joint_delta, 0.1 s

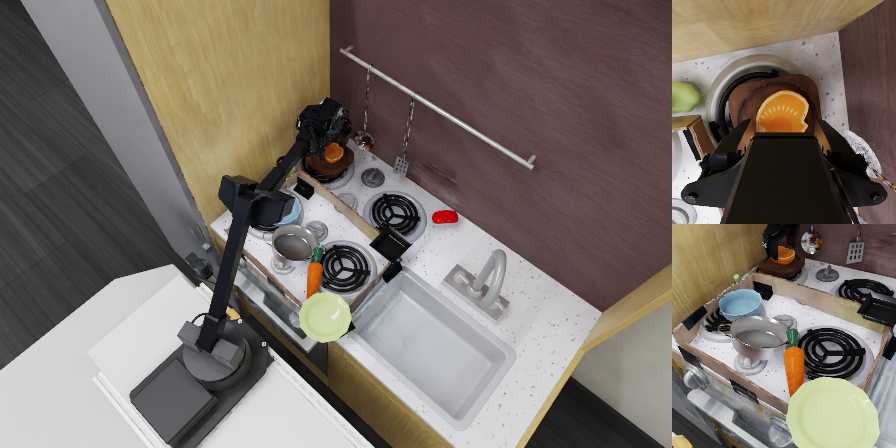R joints 16 44 -34 8 66 -66, 468 157 130, 15 17 -97, 97 -20 12, 55. Camera -37 -301 946, 38 34 -86, 67 -75 1

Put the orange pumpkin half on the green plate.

R502503528507461495501
